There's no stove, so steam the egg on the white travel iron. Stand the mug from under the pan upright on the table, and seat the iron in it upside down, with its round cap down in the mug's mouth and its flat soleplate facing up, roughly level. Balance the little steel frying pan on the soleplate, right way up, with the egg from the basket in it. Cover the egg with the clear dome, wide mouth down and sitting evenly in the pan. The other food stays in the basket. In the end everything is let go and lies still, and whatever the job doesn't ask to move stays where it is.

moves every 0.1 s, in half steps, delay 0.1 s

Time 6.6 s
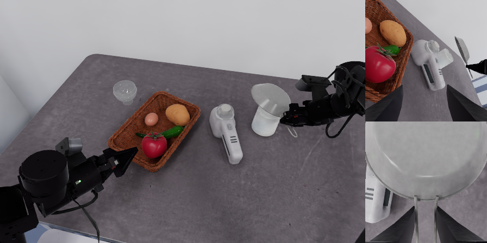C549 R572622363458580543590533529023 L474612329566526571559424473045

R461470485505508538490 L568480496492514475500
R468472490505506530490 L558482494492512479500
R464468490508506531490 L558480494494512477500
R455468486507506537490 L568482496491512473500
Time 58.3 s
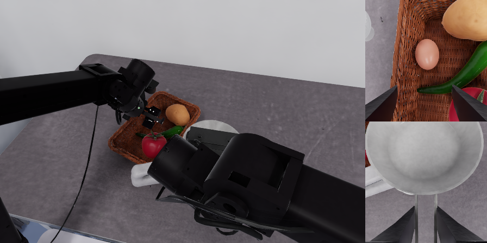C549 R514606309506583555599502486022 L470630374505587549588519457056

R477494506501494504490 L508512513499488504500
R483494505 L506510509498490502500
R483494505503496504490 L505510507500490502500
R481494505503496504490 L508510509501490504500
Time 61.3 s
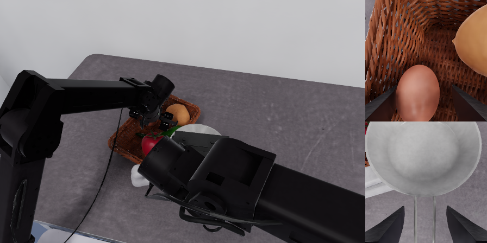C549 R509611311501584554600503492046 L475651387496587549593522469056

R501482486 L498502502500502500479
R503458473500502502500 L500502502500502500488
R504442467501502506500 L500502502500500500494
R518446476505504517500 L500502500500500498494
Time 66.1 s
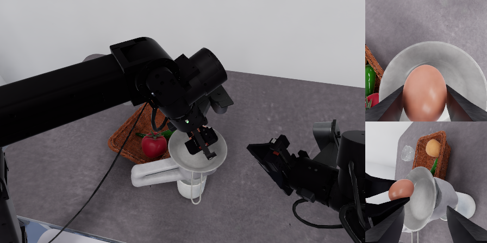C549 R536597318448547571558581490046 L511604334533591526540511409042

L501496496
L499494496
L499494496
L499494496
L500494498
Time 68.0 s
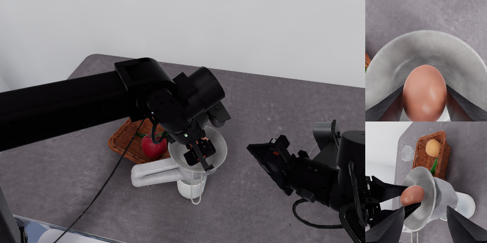C549 R536597318448547571558581490046 L511611332533591527540512409042

L503506504
L501504504502500502517
L500504502502500502517
L498504502502500502511
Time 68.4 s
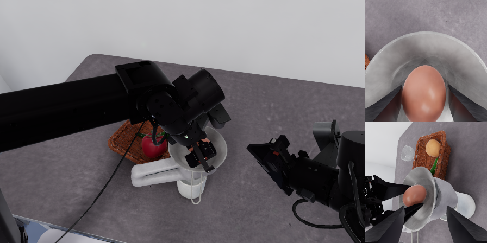C549 R536597318448547571558581490046 L511612332533590528540513409057

L499504504
L498504502
hold
hold
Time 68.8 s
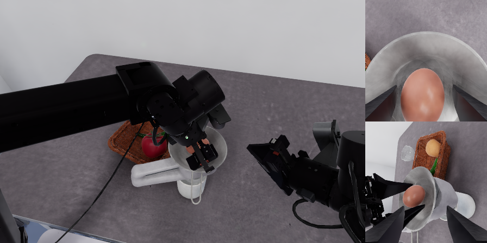C549 R536597318448547571558581490046 L511612333533590528541514410057

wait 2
L495488497500500500531
L493478493500500500531
L479452487500500500518
L473432483
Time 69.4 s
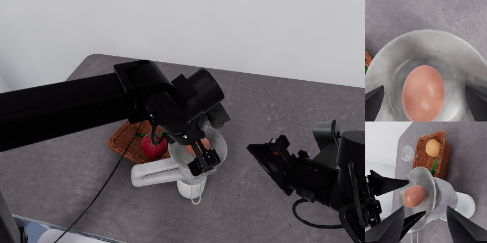C549 R536597318448547571558581490046 L509609332532590528540514410087

L453438500503492495500
L440456517505486493500
L449476523503484495500
L455490532505484493500
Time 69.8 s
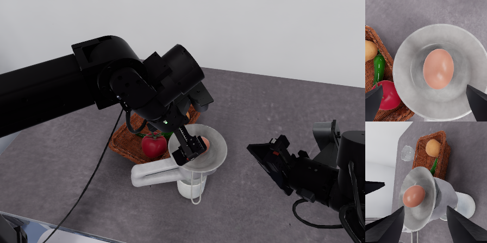C549 R536597318448547571558581490046 L500598334534588533547515413087

L450502541505484491500
L444498553508480488500
L466494535506488489500
L470500536505490491500
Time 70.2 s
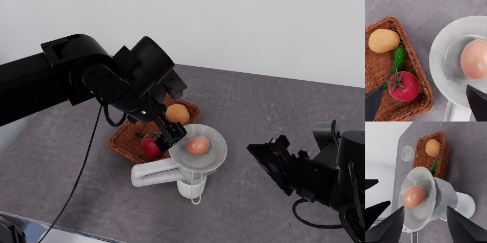C549 R536597318448547571558581490046 L490599342534585541557516420087

L463508543505488491500
L453510555506486489500
L470502538506490491500
L472504539506492491500
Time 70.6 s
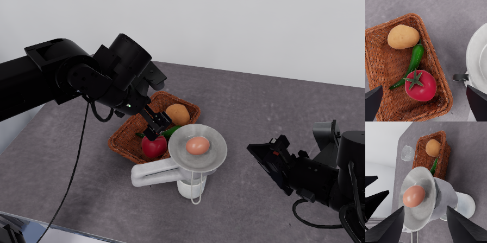C549 R536597318448547571558581490046 L481601352534582547566515426087

L467512544504490489500
L455516557504486489500
L474506539505492491500
L477508541505494491500
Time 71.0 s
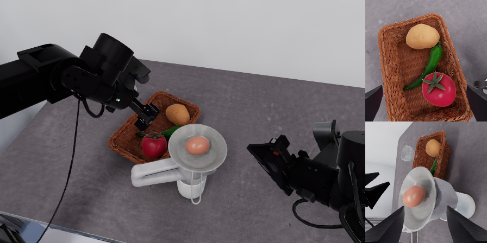C549 R536597318448547571558581490046 L474604360533579551572514432087

L472514548504492489500
L460520558506488491500
L477514541505492493500
L479514540505494491500
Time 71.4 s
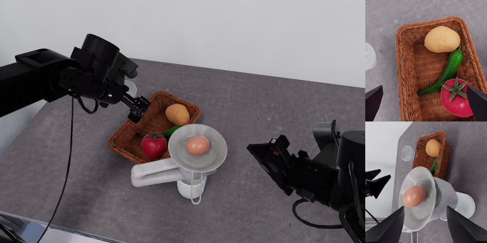C549 R536597318448547571558581490046 L467608369532577556577513438087

L474518549504492489500
L464526559505488491500
L479516540503492493500
L479516542503492491500
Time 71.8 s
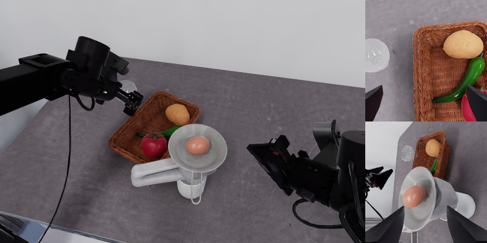C549 R536597318448547571558581490046 L461613378530574560582511444087

L474520549505490491500
L466528561505488491500
L479518542503492491500
L481518542503492491500
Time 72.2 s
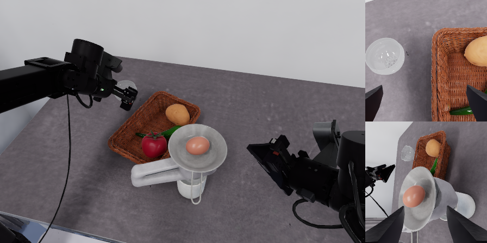C549 R536597318448547571558581490046 L455618387528572563586509451087

L479522551504488489500
L470528562504486489500
L480516546505490491500
L485512543505490491500
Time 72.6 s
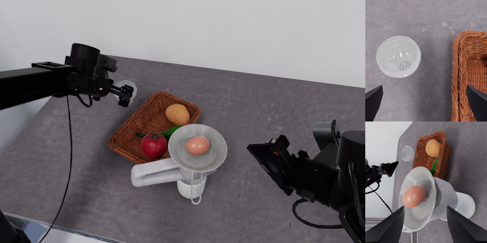C549 R536597318448547571558581490046 L449624396525571566590507458087

L487512543505490491500
L485518541505490491500
L486514535505492491500
L491508532505494493500
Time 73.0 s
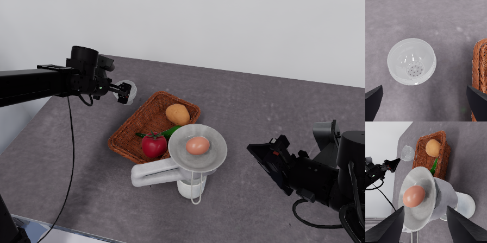C549 R536597318448547571558581490046 L446628402524569569593504464087

L496502525503496493500
L499502518503496495500
L499502516501496496500
L497504517501496496500
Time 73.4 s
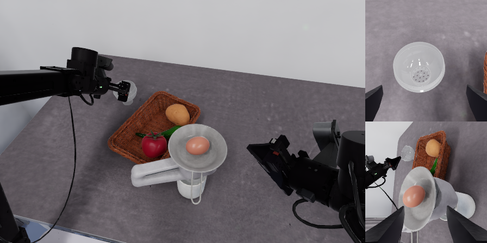C549 R536597318448547571558581490046 L445629406523568570594503466087

L495504517501496496500
L495504517501496496500
L497502517503496495500
L500500510
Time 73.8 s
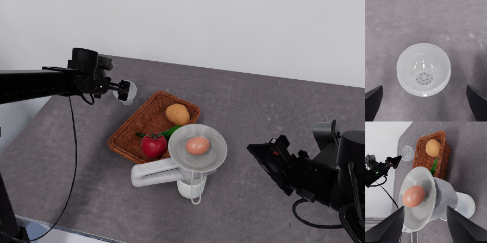C549 R536597318448547571558581490046 L443631408522567571595502469087

L501498508
L501498504
hold
hold
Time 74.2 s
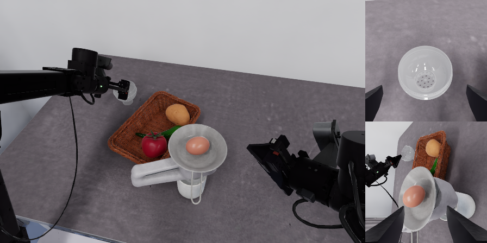C549 R536597318448547571558581490046 L443631409522567571595501469087

hold
hold
L507512517
L512524530
L516540542
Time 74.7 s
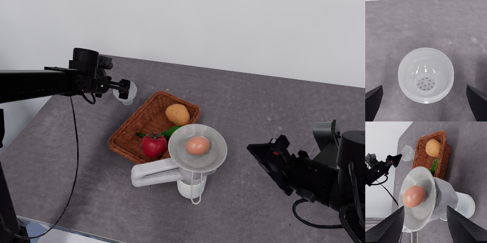C549 R536597318448547571558581490046 L444633412522566571595501470087

L519546549
L515534540
L511520527
L508512523
